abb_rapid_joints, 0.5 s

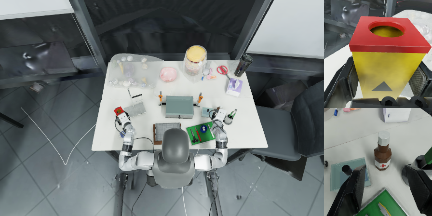R joints -22 -42 -12 -11 65 51 -38, 366 -313 111, 82 -32 -47, -36 -93 0, 51. L joints -6 42 6 -14 -50 18 46, 331 358 118, 79 58 -21, 59 -80 0, 52. Camera -173 44 1160, 47 3 -88, 5 -100 -1
T_ROB_R: MoveAbsJ [-21.8,-41.9,-12.0,-10.8,64.6,50.5,-37.9], vmax, fine, tool0;
T_ROB_R: g_MoveTo 50.9;
T_ROB_L: MoveAbsJ [-6.0,42.2,6.5,-13.8,-50.4,18.5,45.6], vmax, fine, tool0;
T_ROB_L: g_MoveTo 52.0;

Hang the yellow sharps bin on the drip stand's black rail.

T_ROB_R: g_MoveTo 51.4;
T_ROB_L: MoveAbsJ [-17.4,39.7,-1.8,-16.6,-52.2,27.2,53.1], vmax, fine, tool0;
T_ROB_L: g_MoveTo 40.1;
